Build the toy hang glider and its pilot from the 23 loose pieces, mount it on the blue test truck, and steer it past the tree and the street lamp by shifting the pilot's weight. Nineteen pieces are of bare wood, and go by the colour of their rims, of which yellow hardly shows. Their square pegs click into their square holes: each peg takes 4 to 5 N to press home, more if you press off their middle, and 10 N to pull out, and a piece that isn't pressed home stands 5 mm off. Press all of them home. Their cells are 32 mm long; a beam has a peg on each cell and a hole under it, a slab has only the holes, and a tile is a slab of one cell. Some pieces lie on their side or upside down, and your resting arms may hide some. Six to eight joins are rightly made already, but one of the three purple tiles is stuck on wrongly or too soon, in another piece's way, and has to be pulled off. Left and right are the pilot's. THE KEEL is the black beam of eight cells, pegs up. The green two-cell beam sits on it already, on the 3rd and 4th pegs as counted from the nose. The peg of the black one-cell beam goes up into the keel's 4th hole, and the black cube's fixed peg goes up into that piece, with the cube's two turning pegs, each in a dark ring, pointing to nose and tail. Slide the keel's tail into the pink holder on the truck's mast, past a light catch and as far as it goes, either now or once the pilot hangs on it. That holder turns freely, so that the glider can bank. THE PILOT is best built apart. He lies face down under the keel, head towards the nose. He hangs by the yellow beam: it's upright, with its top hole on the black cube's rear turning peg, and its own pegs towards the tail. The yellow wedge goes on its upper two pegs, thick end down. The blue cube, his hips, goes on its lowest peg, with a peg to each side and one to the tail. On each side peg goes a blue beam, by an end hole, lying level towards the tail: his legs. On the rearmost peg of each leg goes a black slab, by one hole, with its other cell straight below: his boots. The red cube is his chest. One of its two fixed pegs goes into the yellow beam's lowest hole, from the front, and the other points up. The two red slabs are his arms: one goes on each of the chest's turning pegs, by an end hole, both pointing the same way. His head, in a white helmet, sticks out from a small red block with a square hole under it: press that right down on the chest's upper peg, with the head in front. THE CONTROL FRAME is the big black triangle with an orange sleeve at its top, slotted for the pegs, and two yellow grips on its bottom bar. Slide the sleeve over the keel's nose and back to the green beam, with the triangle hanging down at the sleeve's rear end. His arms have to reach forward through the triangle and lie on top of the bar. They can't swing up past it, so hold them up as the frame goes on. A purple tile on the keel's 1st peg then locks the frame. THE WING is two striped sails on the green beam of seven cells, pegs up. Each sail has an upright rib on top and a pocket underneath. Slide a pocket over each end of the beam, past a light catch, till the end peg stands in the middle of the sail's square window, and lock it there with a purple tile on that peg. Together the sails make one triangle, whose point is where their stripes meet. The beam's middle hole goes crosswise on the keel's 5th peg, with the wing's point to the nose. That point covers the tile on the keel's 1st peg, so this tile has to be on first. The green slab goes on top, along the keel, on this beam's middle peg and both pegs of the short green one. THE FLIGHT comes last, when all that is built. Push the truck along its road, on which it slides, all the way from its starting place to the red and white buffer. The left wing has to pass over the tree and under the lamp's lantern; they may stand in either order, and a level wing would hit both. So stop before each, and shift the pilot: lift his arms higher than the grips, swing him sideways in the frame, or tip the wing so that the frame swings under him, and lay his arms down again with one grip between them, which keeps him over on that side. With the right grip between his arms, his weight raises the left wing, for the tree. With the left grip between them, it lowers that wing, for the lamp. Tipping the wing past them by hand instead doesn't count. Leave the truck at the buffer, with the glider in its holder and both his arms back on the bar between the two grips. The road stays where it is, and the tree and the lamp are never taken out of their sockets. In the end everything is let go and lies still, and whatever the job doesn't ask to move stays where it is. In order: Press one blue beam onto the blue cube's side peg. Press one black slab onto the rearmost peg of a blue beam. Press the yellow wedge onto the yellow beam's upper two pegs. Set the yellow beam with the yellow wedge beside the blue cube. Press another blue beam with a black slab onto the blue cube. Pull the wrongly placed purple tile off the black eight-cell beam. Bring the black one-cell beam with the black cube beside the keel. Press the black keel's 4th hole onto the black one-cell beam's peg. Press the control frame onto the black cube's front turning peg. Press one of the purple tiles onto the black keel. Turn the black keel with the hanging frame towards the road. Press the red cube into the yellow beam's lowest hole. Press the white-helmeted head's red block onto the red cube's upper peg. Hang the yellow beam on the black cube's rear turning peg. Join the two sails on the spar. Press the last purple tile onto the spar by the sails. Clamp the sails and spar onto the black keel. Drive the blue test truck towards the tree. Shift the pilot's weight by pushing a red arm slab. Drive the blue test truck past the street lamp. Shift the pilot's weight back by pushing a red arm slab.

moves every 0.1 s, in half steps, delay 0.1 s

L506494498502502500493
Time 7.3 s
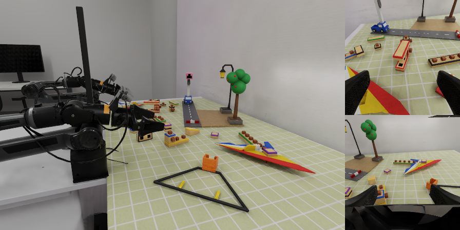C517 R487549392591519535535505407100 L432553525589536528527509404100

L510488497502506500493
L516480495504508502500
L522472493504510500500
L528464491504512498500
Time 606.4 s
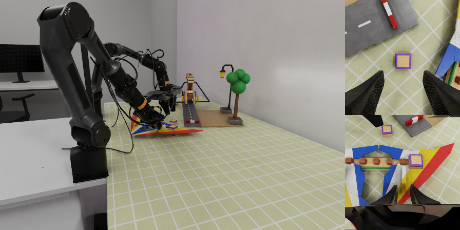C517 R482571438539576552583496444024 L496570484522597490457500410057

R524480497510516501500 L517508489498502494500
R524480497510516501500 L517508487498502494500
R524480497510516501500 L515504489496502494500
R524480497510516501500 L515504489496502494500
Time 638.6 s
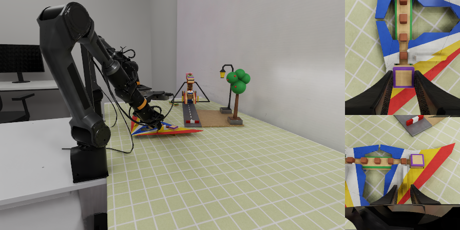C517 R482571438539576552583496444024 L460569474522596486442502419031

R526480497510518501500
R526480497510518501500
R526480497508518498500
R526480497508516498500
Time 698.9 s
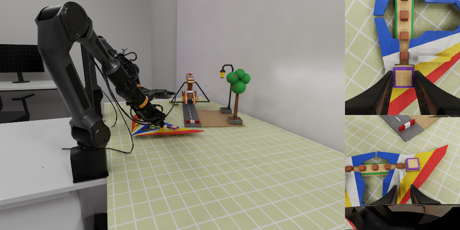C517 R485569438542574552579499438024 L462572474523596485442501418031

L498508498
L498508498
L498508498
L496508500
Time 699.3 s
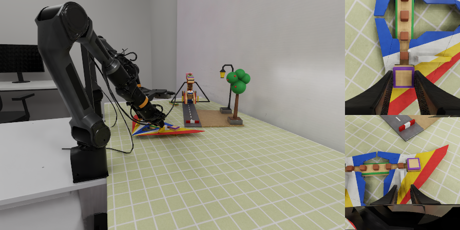C517 R485569438542574552579499438024 L462572474523596485442501418031

L496508500
L496508500
L496508500
L496508500
L496506500
L496506500
L496506502
L496506502
L496506502
L496506500
L496506500
L492510504
L488516505502500506490
L486518505504500508490
L484520507504500508490
L484520507504500508490
L484520507504500508490
L484520507504500508490
L484520507504500508490
L484520507504500508490
L484520507504500508490
L484520507504500508490
L484520507504500508490
L484520507504500508490
L484520507504500508490
L494504502502500504490
L502488498500500500490
L500484498
L500478500
L500476500
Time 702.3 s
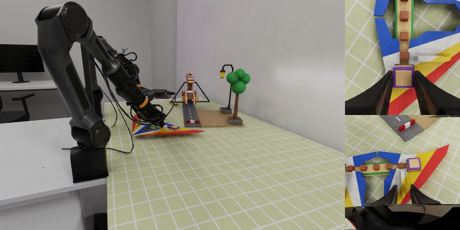C517 R485569438542574552579499438024 L462572474523596485442501419031

L502474498
L502476498
L502478498
L502480500
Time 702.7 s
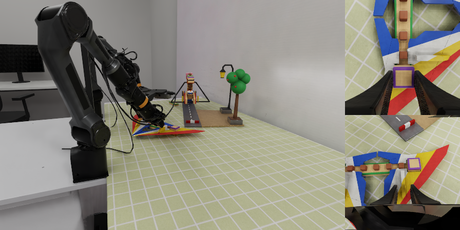C517 R485569438542574552579499438024 L462571474522596485442501419031

L502480500
L502480500
L502480500
L502480500
L502480500
L504482500
L502488500
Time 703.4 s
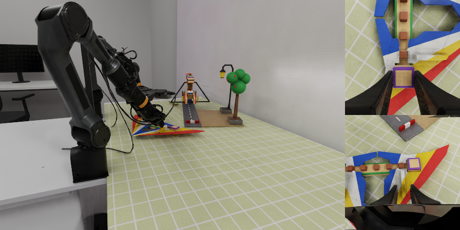C517 R485569438542574552579499438024 L462570474522596485442501419031

L502494500
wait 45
L500506498
L500510496498500500490
L500510498
L500514498
L496516498
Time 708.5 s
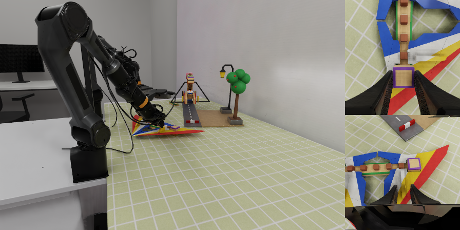C517 R485569438542574552579499438024 L462569474523596485442501419031

L496516500
L496516500
L496514500
L496514500
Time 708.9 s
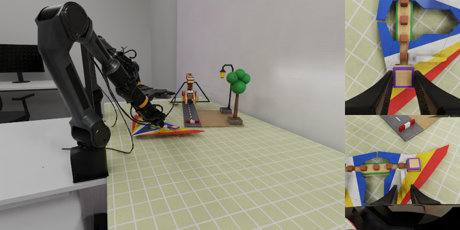C517 R485569438542574552579499438024 L462569474524596484442501419031

L496514500
L496514500
L496512500
L496514500
L496512500
L498510500
L498510500
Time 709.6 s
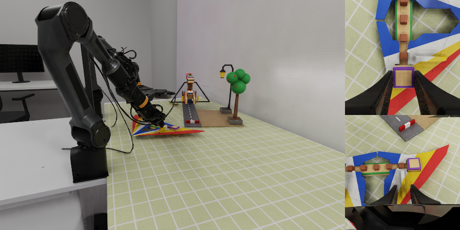C517 R485569438542574552579499438024 L462570473524596484442501419031

L498510500
L498510500
L498510498
L498510498
L498508500
L498506500
L498506500
L498506500
L498506500
L496508500
L498506500
L498504500
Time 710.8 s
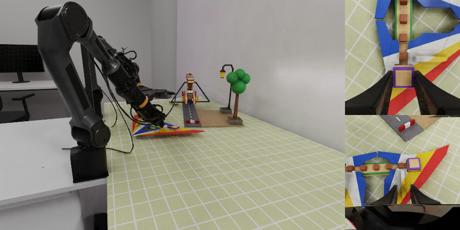C517 R485569438542574552579499438024 L462570473524596484442501419031

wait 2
L498504502
L498506502502500502490
L498504502
hold
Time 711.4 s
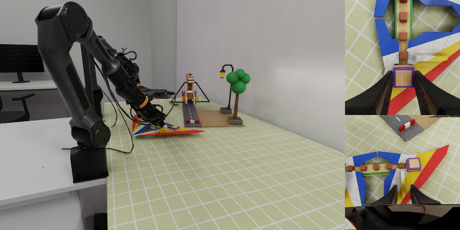C517 R485569438542574552579499438024 L462571474523596484442501419031

hold
hold
hold
L500500500
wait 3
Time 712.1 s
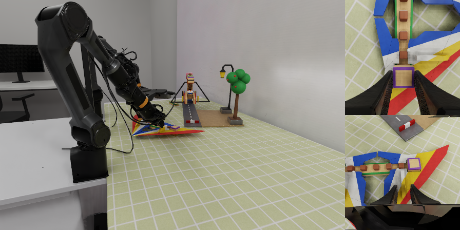C517 R485569438542574552579499438024 L462571474523596485442501419031

hold
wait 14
L502502500
hold
L502504498
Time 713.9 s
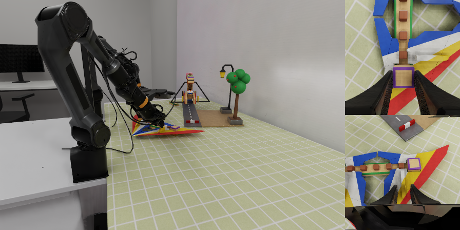C517 R485569438542574552579499438024 L462571474522596485442501419031

L502506498
L502508498
L502508498
L502506498
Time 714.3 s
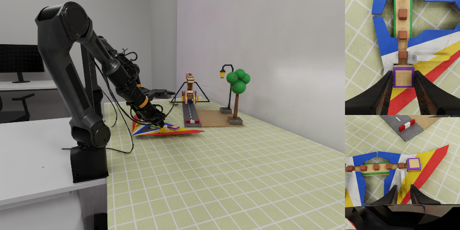C517 R485569438542574552579499438024 L462572474522597485442501419031

L502508498
L502508498
L500508500
L502506500
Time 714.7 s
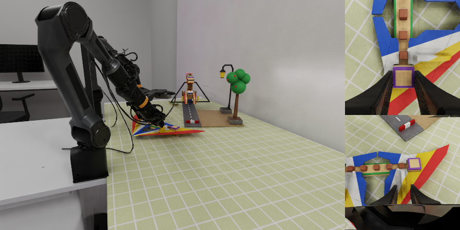C517 R485569438542574552579499438024 L462573473522597485442501419031

L500504500
L500504500
L500504500
L500504500
L500504500
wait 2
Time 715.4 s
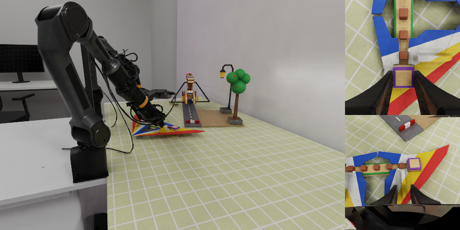C517 R485569438542574552579499438024 L462573474522596485442501419031

hold
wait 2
L494514502502500504490
L490526505503500510490
L480538509505500514490
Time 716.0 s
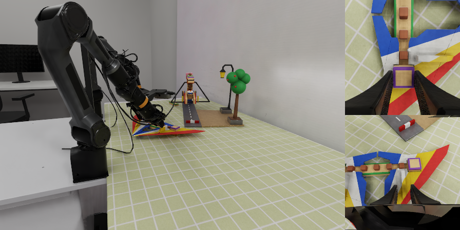C517 R485569438542574552579499438024 L462574474522596485442501419031

L471548515507500518490
L467546516507500518490
L465546516509500520490
L465546516509500520490
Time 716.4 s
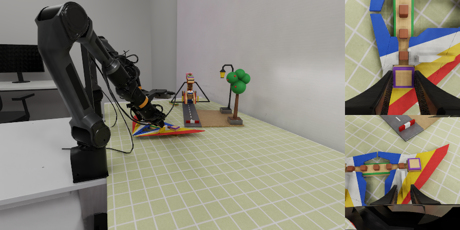C517 R485569438542574552579499438024 L462575474521597485442501419031

L465546516509500520490
L465546516509500520490
L465544516509500518490
L482528509505500510490
L496512504502500502490
L504502500498500498490
L510494497496498494490
L510494497
L508496498
L506496500
